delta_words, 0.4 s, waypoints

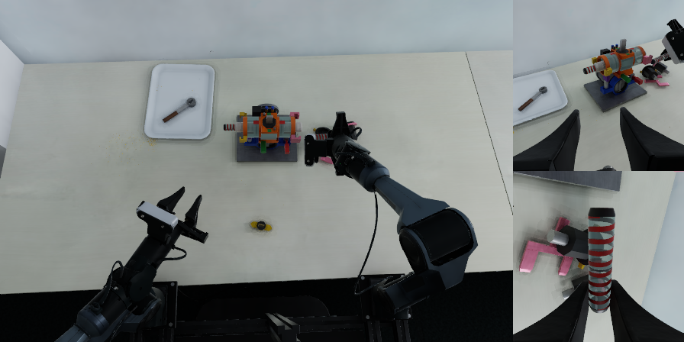R 222 877 415, 3 75 66, -7 -65 75, 17. L -141 783 220, 43 23 87, 90 -1 -44, 42. Camera 993, 1 94 34, 100 -1 0

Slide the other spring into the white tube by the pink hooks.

R left 14 up 22 away 15 tipaway 5 cw 2 tipleft 3 close 17 L right 0 tipaway 0 open 1
